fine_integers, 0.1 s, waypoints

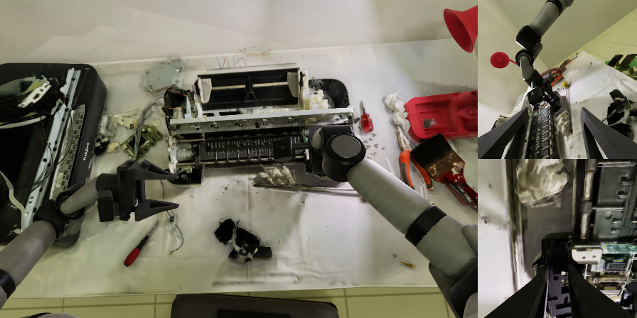R 477 -136 42, 0 0 -100, 100 10 0, 20. L 350 154 189, 1 -100 0, -82 -1 -58, 53. Camera 153 -30 888, 36 9 -93, 8 -99 -6
47740,-13604,4160,-21083,-23263,-8,1972,34967,15448,18886,8628,-16419,16574,5309

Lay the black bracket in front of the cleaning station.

47686,-13588,4064,-21014,-23298,-87,818,34962,15399,18910,8592,-16422,16463,5410
